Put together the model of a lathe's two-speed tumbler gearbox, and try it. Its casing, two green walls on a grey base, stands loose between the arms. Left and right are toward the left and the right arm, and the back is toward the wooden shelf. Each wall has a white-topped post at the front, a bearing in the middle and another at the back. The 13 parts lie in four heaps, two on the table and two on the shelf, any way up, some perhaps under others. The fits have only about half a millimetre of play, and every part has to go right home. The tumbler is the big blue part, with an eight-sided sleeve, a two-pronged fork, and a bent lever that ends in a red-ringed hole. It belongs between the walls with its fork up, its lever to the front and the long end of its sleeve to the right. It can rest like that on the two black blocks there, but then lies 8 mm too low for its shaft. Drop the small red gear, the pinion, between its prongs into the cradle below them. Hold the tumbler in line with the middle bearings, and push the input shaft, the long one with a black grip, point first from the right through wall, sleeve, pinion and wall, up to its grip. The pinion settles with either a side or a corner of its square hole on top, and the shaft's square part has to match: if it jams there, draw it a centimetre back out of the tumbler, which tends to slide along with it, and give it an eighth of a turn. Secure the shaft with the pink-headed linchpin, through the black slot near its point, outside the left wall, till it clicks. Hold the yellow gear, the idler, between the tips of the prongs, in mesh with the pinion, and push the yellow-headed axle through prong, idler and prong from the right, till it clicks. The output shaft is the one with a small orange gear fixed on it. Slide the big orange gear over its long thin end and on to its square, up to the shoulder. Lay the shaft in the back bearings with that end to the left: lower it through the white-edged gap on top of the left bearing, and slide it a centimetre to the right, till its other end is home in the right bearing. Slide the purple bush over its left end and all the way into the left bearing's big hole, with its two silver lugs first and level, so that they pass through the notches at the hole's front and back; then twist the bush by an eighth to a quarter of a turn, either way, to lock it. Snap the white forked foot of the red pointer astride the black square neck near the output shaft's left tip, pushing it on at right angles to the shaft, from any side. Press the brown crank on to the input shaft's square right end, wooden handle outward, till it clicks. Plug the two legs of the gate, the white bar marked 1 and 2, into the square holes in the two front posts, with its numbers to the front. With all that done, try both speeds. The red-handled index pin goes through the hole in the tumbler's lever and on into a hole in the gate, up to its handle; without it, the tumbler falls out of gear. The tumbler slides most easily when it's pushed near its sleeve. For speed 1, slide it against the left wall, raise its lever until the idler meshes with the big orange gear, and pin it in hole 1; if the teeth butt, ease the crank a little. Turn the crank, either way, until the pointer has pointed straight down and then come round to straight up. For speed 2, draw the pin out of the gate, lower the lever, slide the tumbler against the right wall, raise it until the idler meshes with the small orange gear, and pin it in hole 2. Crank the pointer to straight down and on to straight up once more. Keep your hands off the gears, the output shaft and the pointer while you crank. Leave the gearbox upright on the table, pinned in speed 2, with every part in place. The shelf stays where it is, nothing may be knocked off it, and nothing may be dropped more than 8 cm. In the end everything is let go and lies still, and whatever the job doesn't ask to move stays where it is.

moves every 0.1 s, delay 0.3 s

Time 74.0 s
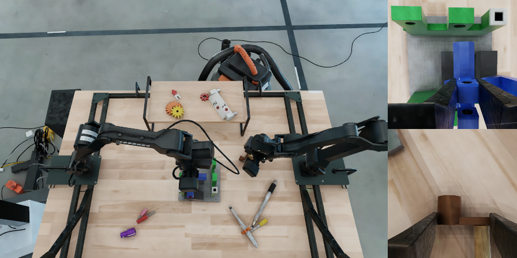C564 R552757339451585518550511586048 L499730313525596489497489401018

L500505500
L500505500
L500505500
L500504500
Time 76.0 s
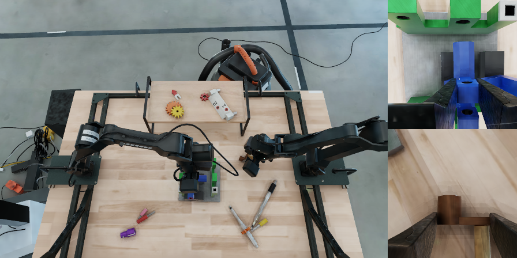C564 R552757339451585518550511586048 L499736313525596488497489401018

R500500500500501500511 L500501500500500500510
hold
hold
hold
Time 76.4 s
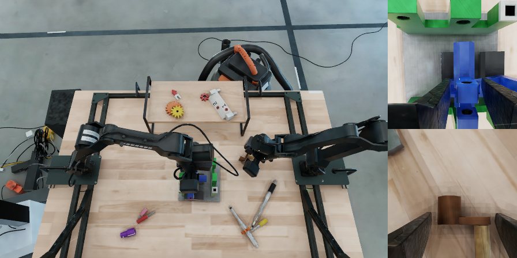C564 R552757339450585518550511586060 L499736313525596488497489401030

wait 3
R507490498 L497491501
R512479496 L495482502
R512470498500497501500 L490479502501500497500
R509466502501494502500 L485480502501500495500
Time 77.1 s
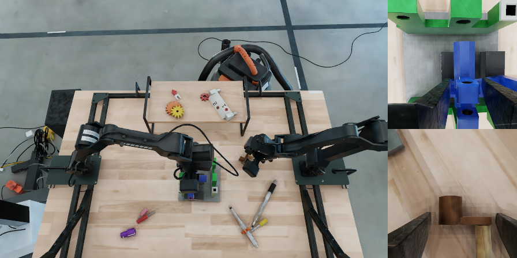C564 R552756338450585518550511586060 L499736313525596488497489401030

R508463504501493502500 L482483501502500495500
R505477501500496501500 L489489501501500497500
R503477504500495501487 L484492500501500496520
R502470507501493502487 L476492500502499493520
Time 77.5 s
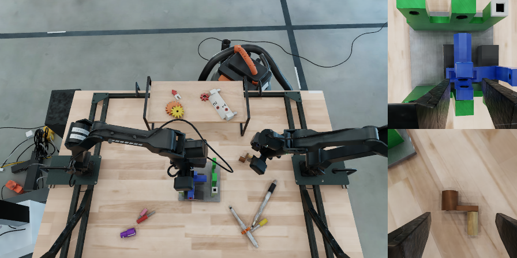C564 R557743339448584516545511589060 L494728314529595489497490401030

R502462509502491503491 L471492499503499491512
R502475505502494502500 L480494499502500494500
R500476508502493502500 L480494500502500494500
R498472513501491502500 L475491500503499492500
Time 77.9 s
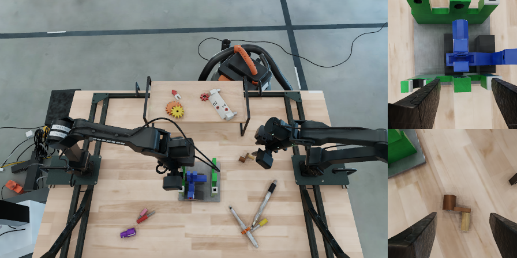C564 R558732341445583512537511592048 L486724314538592492496493400049

R497465516502489502500 L471491499503499492500
R498477511501493502500 L481494499502500494500
R494480513501492502500 L481494499502500494500
R491479519501490502500 L476492500502499492500
